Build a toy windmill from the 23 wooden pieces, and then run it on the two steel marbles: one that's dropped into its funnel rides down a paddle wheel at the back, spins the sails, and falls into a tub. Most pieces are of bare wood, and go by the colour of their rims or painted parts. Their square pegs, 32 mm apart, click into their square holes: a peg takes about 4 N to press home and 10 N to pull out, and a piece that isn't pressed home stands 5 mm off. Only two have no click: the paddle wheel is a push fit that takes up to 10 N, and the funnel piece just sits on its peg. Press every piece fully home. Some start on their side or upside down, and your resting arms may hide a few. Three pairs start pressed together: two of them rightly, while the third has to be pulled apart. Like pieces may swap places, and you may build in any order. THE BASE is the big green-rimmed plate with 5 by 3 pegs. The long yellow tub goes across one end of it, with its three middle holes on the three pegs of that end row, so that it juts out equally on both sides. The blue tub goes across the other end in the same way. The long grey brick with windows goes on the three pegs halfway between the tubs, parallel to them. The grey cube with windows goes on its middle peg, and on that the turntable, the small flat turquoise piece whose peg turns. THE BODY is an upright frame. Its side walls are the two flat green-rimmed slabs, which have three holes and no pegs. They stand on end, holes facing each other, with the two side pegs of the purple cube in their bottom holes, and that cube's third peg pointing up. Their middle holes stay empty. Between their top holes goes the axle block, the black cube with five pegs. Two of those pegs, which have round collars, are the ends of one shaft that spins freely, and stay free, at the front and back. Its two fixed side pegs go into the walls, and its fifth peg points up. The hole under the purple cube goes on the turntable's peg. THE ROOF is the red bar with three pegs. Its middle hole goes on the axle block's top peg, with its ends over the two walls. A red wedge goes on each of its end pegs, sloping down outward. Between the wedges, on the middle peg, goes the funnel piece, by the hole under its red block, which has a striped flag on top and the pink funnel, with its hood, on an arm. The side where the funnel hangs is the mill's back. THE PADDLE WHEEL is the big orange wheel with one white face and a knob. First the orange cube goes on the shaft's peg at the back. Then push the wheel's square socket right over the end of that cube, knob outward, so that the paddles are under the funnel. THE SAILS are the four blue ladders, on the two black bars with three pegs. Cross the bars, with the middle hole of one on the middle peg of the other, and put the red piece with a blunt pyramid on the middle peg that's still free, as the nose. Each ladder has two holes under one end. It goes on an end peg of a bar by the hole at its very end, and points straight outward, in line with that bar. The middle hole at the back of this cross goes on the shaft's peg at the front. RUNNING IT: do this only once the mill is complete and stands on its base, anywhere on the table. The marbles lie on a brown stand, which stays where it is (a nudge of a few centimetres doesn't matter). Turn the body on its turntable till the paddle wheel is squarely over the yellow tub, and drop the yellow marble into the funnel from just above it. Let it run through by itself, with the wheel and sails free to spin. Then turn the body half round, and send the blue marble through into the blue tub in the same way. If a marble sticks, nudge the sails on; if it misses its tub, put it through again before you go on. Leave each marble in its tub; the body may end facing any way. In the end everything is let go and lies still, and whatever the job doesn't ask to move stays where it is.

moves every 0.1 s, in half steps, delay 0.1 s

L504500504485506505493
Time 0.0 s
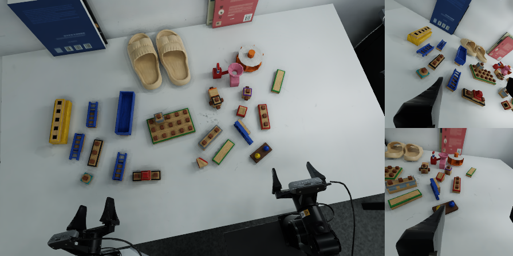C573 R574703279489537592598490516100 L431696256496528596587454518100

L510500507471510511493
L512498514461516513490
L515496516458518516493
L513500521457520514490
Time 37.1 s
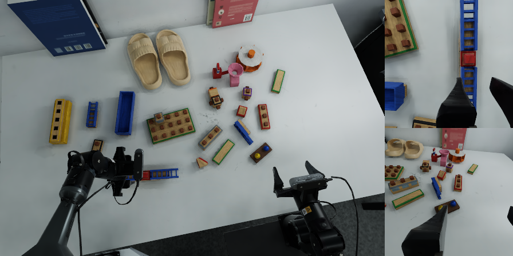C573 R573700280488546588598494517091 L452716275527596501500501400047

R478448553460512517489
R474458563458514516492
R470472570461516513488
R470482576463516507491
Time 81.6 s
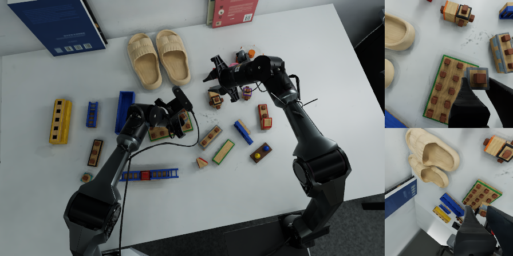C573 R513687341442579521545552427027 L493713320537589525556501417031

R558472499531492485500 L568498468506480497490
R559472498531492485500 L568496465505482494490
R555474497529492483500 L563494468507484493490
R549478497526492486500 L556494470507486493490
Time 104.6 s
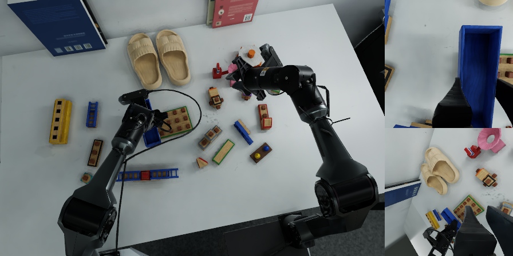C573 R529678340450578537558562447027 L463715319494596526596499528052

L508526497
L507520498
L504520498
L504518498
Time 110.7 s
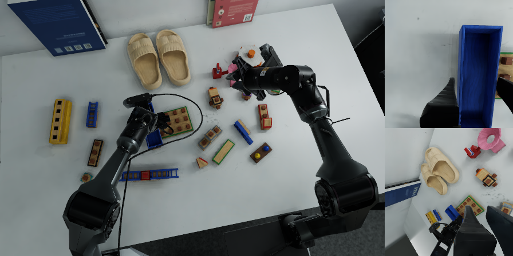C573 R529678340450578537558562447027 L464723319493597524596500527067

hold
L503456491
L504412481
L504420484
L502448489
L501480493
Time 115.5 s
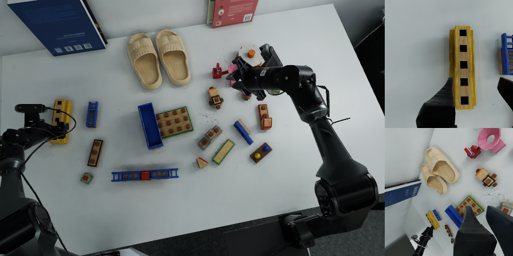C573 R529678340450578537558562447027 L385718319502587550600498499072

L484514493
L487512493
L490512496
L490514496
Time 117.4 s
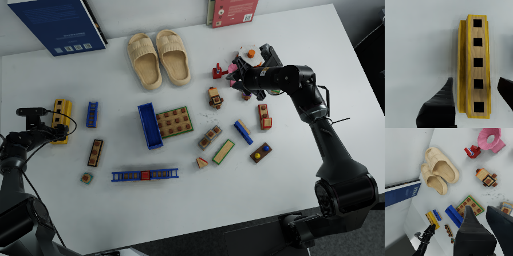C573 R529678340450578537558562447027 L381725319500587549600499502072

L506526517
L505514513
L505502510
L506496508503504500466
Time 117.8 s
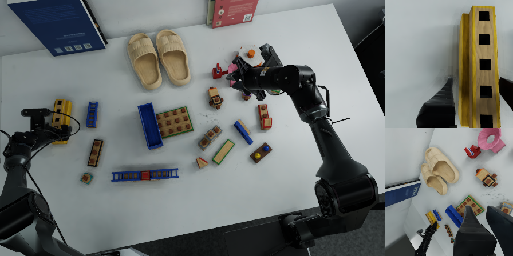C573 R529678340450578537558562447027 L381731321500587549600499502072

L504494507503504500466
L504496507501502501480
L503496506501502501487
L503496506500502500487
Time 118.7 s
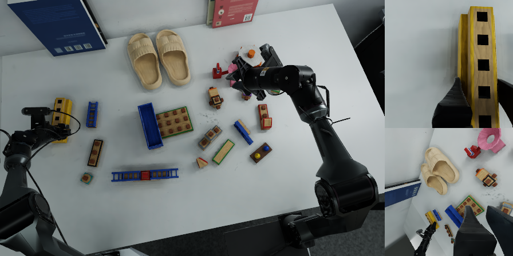C573 R529678340450578537558562447027 L382729322501587550600499500052

L496450496
L497470494
L497484494
L497490494
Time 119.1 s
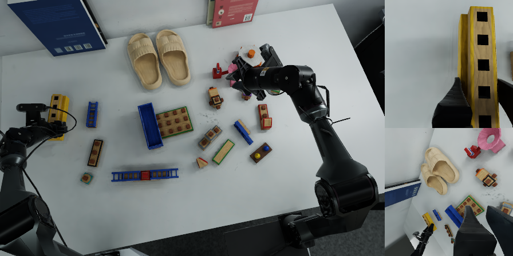C573 R529678340450578537558562447027 L382723322501586550600499500052

L497488494
L496488496
L497490497
L499494499
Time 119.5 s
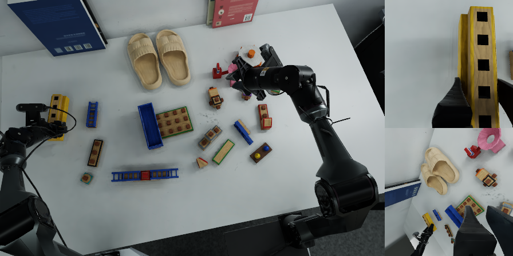C573 R529678340450578537558562447027 L382722322501587550600499499052

L499496499
hold
hold
hold
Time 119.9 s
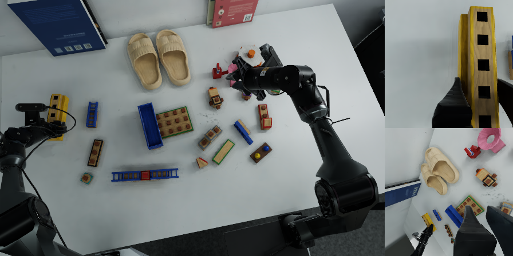C573 R529678340450578537558562447027 L382722322501586550600499499052

hold
L511460521508494497490
L523420540518492495490
L548402551522486482490
L575404551523484472490
L591428541516482463490
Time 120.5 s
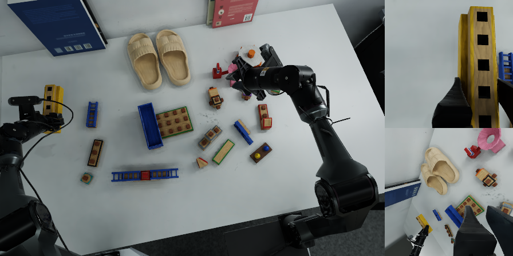C573 R529678340450578537558562447027 L385710327500582557600496506052

L593448532511484459490
L579464524507486466490
L578468518504488466490
L583470517503488462490
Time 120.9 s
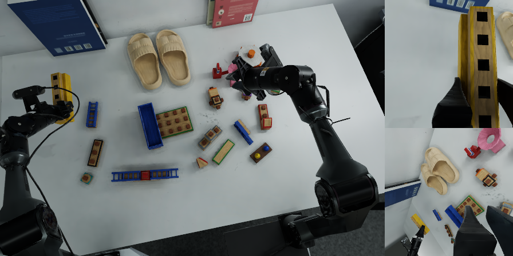C573 R529678340450578537558562447027 L398702332510578562596476514052

L573476513502490466490
L578476510500490465490
L585476508499488460490
L572482505497490468490
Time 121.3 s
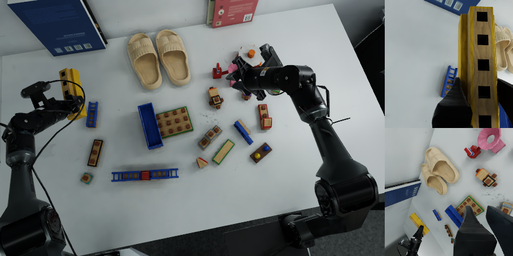C573 R529678340450578537558562447027 L409697334519575564589460521052

L578486502495490465490
L585488497492490462490
L572490496493492466490
L578490493492492465490
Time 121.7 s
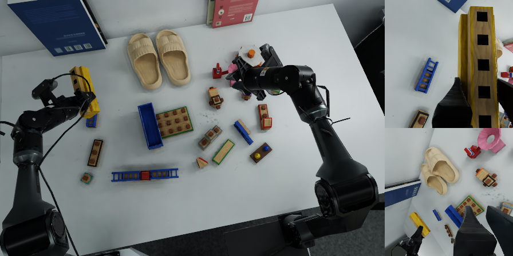C573 R529678340450578537558562447027 L420694334528572563579445528052

L583490490489492462490
L570494492489494468490
L576492489486494465490
L583492484484492461490
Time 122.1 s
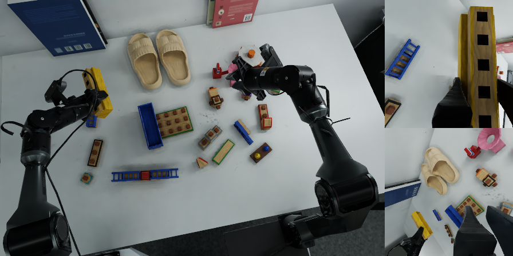C573 R529678340450578537558562447027 L430692333536570562568435534052

L567494486488494469490
L574494482485494467490
L580494479482494464490
L566496482486496471490
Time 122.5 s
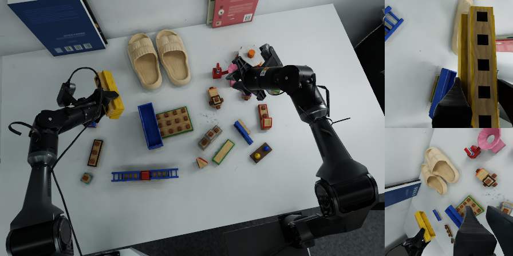C573 R529678340450578537558562447027 L440690331545568559555428542052

L570496478483496468490
L577494473479494464490
L588494467472492460490
L595494463469492457490
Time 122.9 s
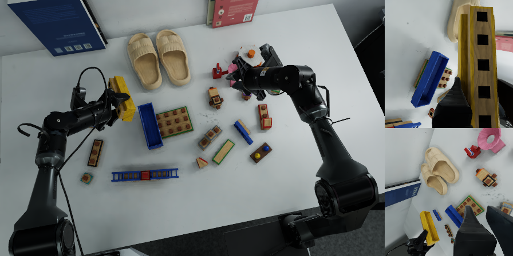C573 R529678340450578537558562447027 L452689328554564554537424553052

L593496459466494457490
L589496457466494457490
L586498455463494460490
L583498455462494462490
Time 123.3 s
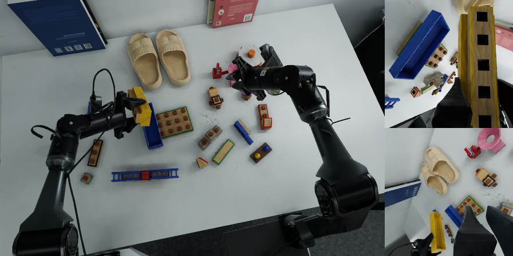C573 R529678340450578537558562447027 L464688323564561547520427566052

L580500452461496463490
L577502449459496465490
L575506446458496466490
L572508447456496468490
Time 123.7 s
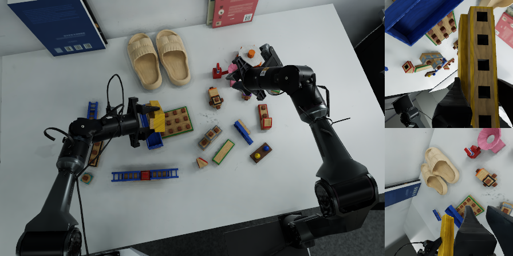C573 R529678340450578537558562447027 L476688316573556538504440580052

L567512445457496470490
L565516445455496472490
L559522443452496475490
L556528443451496476490
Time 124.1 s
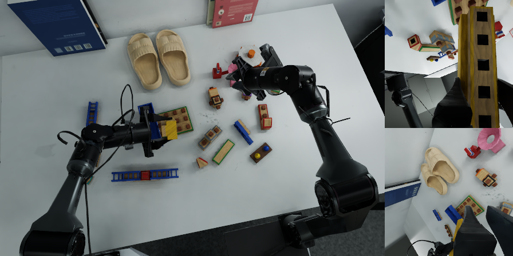C573 R529678340450578537558562447027 L487691307581552527492464593052

L546540445451496479490
L538548451456496483490
L528542464467498488490
L520542472474500492490
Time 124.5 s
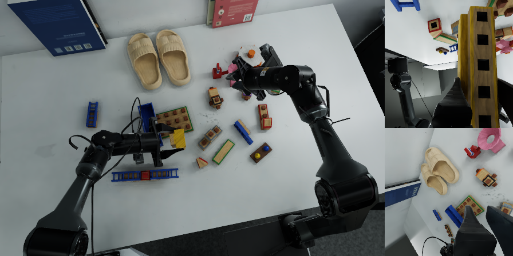C573 R529678340450578537558562447027 L492695300584550519487484598052

L518540478479500494490
L515540481481500494490
L515536481483500495490
L512532484486502495490
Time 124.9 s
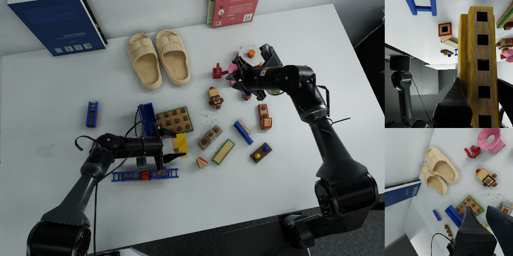C573 R529678340450578537558562447027 L494701296585550515485495599052

L511524485488502495490
L511522488493502496490
L510524490493502496490
L510526490494502497490
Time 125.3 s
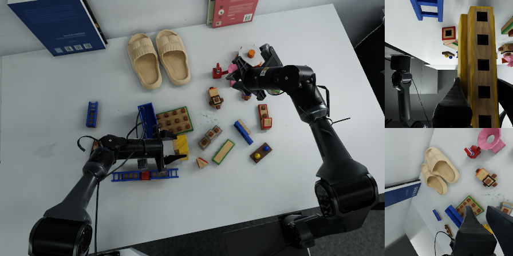C573 R529678340450578537558562447027 L494704296585550514485499599052

L510528490494502497490
L508522491496502496490
L508516494
L508514494
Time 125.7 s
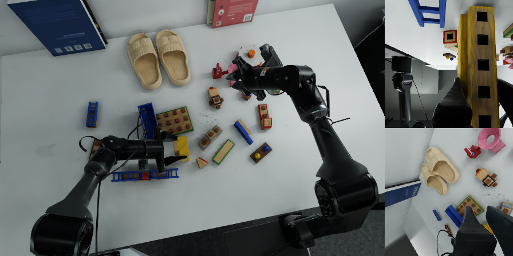C573 R529678340450578537558562447027 L494706295586550513486499599052

L507512493494500497490
L507512493494500497490
L507512493494500497490
L507510493
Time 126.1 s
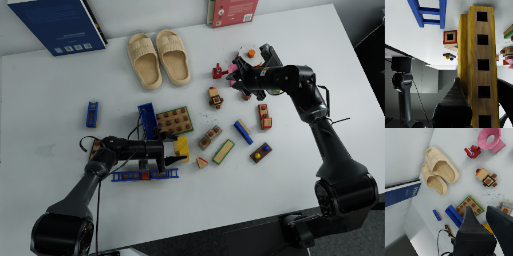C573 R529678340450578537558562447027 L495707295586550513485500599052

L505506494
L503502497
hold
hold
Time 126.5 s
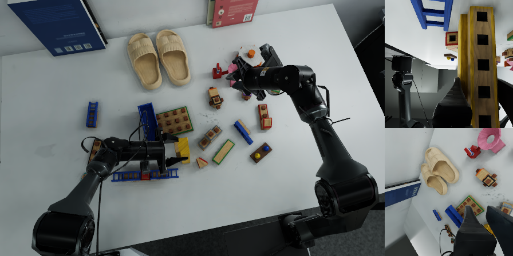C573 R529678340450578537558562447027 L495708294586549512486501599052

hold
L500498500500500500517
L500498500500500500517
L500498500500500500511
hold
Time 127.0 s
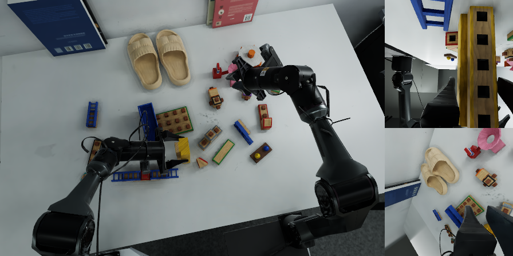C573 R529678340450578537558562447027 L495708294586549512485502599067

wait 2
L470464497
L442430492
L447438495
L467466500
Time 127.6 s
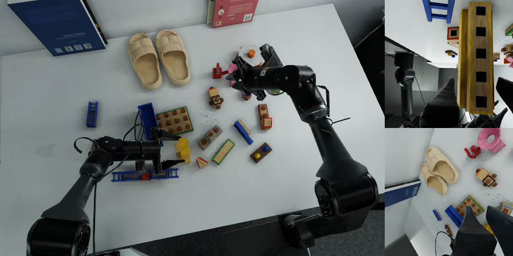C573 R529678340450578537558562447027 L491702294587548512486502599067

L487490499
L494498500
L493496502
L493496502
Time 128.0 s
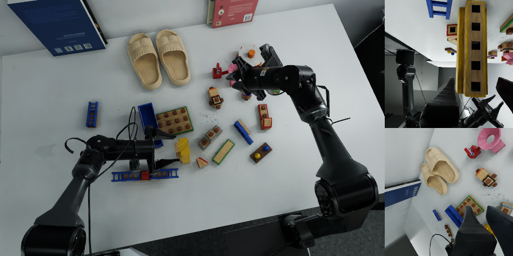C573 R529678340450578537558562447027 L489699293587548511486502599067

L496496502
L499496501
hold
hold
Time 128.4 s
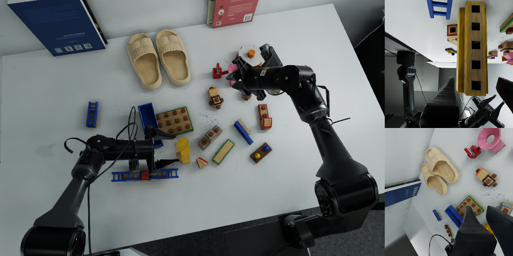C573 R529678340450578537558562447027 L489699293586549511486502599067

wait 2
R480514481490502507509 L489496500510502507500
R458528463479504513509 L476492499520504513500
R455528463478506515500 L476492499522504515500
R445530457474508519509 L469494501527506517500
R442532451471510522509 L466496501530506520500
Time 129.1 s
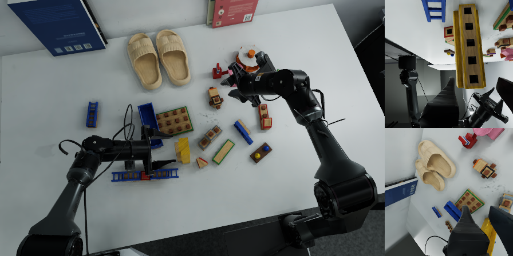C573 R526681336449579532555559441035 L486697293585552513488494599067

R455524461477510519500 L472500501523504516500
R455524458472510518509 L470498500523506519500
R450526451469512518508 L466498498526506522500
R460520460477510516500 L472500498522504518500
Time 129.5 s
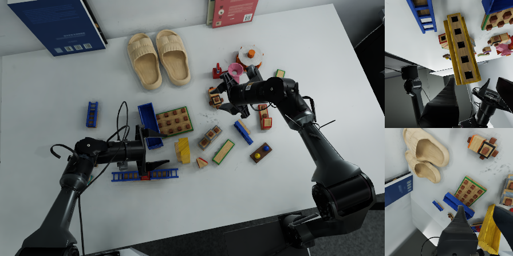C573 R518687329443579524547555431048 L482694293581557518493479598067

R459526453472512515509 L467498500525504520500
R454528446468512517509 L465496500528506523500
R465520459474510514500 L472500501520504519500
R463522452471512514509 L466498501522506520500
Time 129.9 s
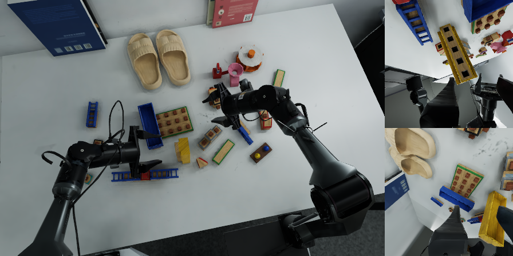C573 R512692320438578514538545419059 L476692292574563524501463593067

R458526445468514514509 L460496501525506523500
R458532434459518514510 L469498501522504518500
R457534429458518513506 L482502502513502512500
R469520452471514511500 L492508503506500505500
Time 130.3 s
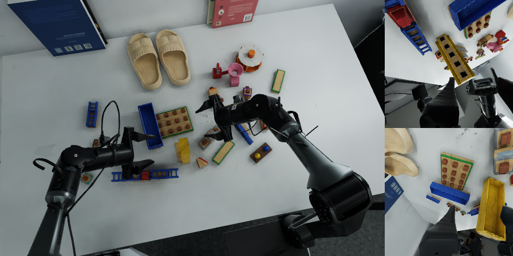C573 R507697311435576505529531410072 L472690292569566528508454588067

R474516457473514508500 L494510503
R476514458475512507500 L497508503
R477516457472514507500 L497508503
R480512468480510506500 L497506503
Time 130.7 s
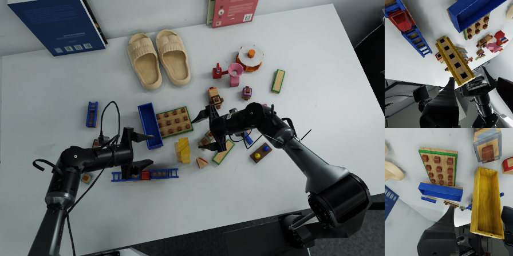C573 R503701304433574499522518404073 L471690292568567529509453588067

R485510472482508505500 L499504501
R486508476485508505500
R488508475485508505500
R488508475486508503500
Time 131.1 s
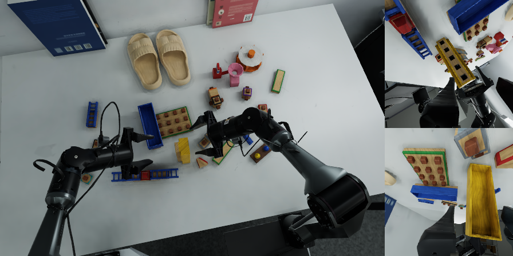C573 R501703300432573495518510402073 L471691292568567530509452587067

R488506478486508503500
R489504479486508503500
R491504481486506503500
R491504483489506503500
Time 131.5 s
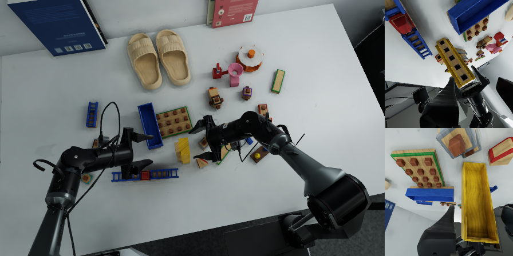C573 R500704297431572493515505401073 L471691292568567530509452587067

R491502486492504503500
R493502490493504502500
R494500495496502502500
R494500495
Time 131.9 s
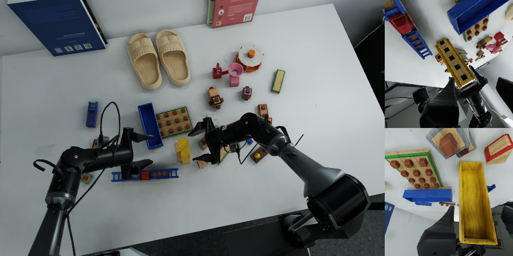C573 R500705295431572492514502401073 L471691292568567530509452587067

R496500496
R496498496
R496500496
R498500496
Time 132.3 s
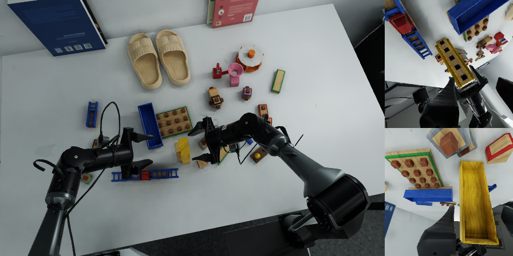C573 R500705296431572492513503401073 L471691292568567530509452587067

hold
hold
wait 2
R490520499
R480540495497500500500
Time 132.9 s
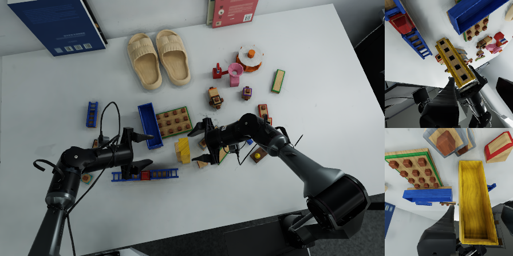C573 R499705295430571492513501401073 L471691292568567530509452587067

R477548495
R479550496
R482542499
R484536499
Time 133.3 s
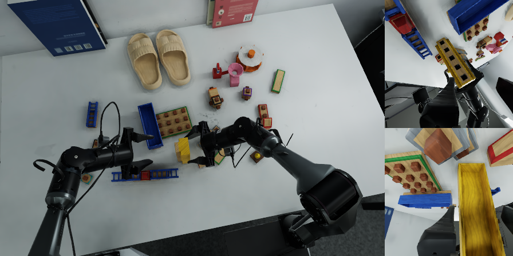C573 R496711294430571492512500401073 L471691292568567530509452587068

R490526502
R496518502
R499512501501498499465
R500510500501498499465
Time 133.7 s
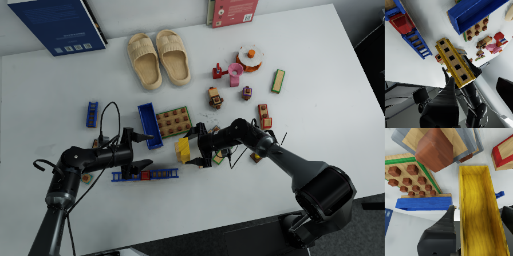C573 R494713294430571492512500401066 L471691292568567530509452587068

R500510500501498499479
R500510500501498499487
R500510500500498500487
R501510499500500500487
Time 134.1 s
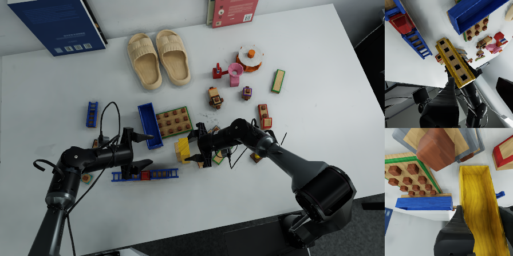C573 R494713294430571492512501401052 L471691292568567530509452587068

R501490499
R501472499
R504458498
R504442501
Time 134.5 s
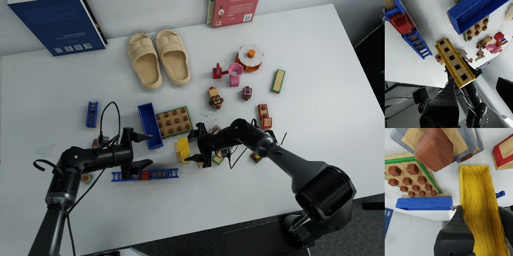C573 R494713294429570492511500401052 L471691292568567530509452587068

R501446501
R499458501
R500472500
R500476500
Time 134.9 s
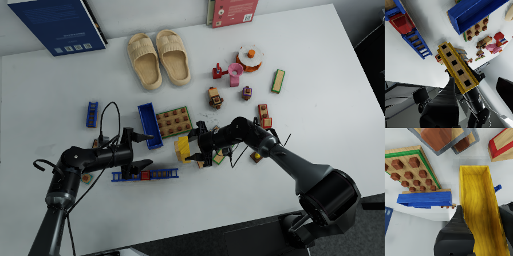C573 R494709294431571491512499401052 L471691292568567530509452587068

R499476501
R499480501
R500486503
R501494501
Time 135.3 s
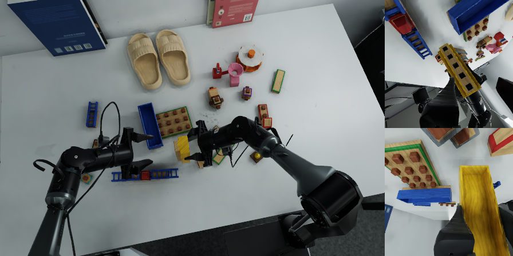C573 R494707294430571491513500401052 L471691292568567530509452587068

hold
hold
hold
R502492510514494494490 L486492500510502510500
R502486518528486488490 L472486501519506518500
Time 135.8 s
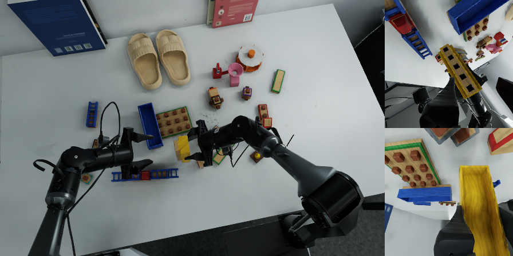C573 R494706294430571492513501401052 L471691292568567530509452587068

R501480525539480484490 L459480503528508526500
R502480530543480483490 L452480502531508531500
R503482532545480481490 L449478502532508533500
R503482538545482481490 L448476503532508533500
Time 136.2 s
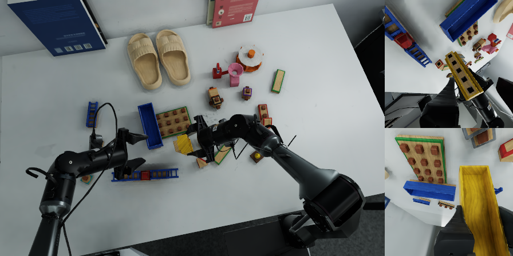C573 R496703298437578498525517405052 L465688292561570537519442579068

R503482544546482480490 L449476502531508534500
R503482547546482480490 L448476500528508534500
R503482547546482480490 L462484500521506525500
R502482548546482480490 L477492501512502514500
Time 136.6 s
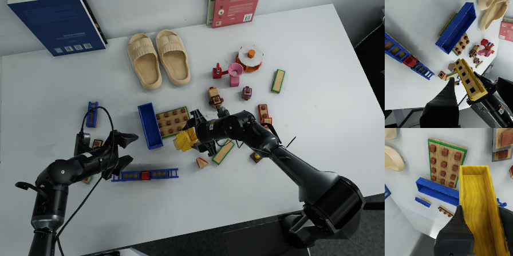C573 R497700304446584510538535414052 L458684292551573546532434568068

R500484547546482480490 L489496503506500508500
R499484548546482480490 L493498502
R499486548545482479490 L493498502
R497486547543480477490 L493498502
